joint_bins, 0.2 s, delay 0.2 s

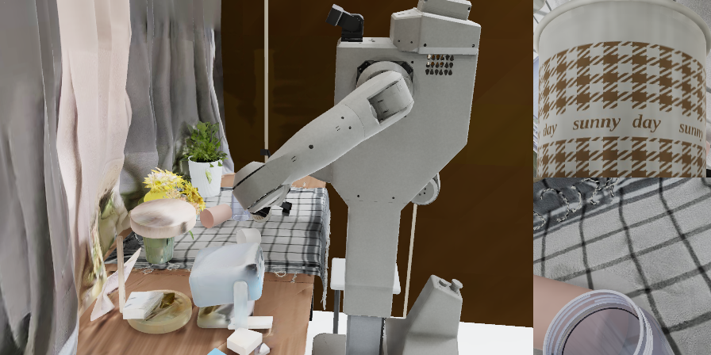R joints 30 8 -9 125 -14 -29 2, 442 -258 143, 92 -3 -39, -16 -94 -31, 89. L joints 62 38 -110 -117 -64 18 30, 401 -100 119, 45 -66 -61, 22 74 -63, 60. Camera 115 1728 897, 13 -93 -34, -99 -13 0

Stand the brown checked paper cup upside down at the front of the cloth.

128 128 128 128 128 128 128 252 120 117 129 130 100 98 149 160
